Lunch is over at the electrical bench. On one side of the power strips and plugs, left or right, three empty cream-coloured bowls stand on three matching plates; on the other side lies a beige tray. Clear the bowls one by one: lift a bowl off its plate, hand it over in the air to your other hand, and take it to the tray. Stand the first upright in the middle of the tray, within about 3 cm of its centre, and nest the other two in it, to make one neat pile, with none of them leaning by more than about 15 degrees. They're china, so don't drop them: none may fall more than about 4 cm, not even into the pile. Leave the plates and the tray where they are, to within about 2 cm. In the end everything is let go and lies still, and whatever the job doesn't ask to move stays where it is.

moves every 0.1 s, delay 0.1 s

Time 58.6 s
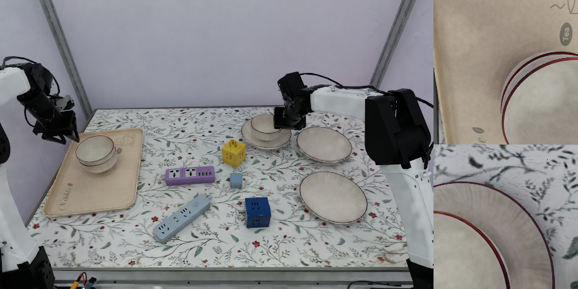C541 R556650439497579561599508493044 L388631409505598520599492513040

R499507509 L498483493
R500504506 L499485493
R499499503 L499486494
R498495503 L499486495
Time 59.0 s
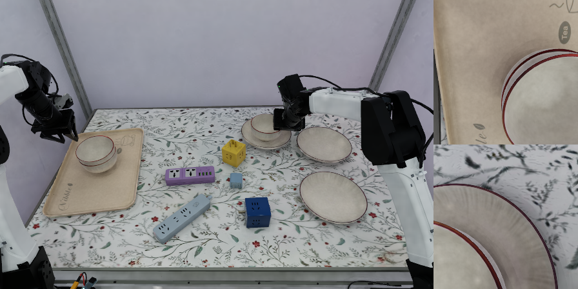C541 R557653441497579561599508494044 L388630408505598520599492513040

R498495502 L499486495
R499497501 L499487496
L499491497
L498498498
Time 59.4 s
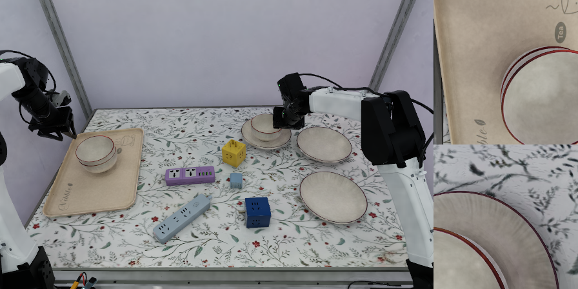C541 R556652442496578562599509494044 L388626407504597523599492513040

L498503499
L498503500
L499503500
L499503500
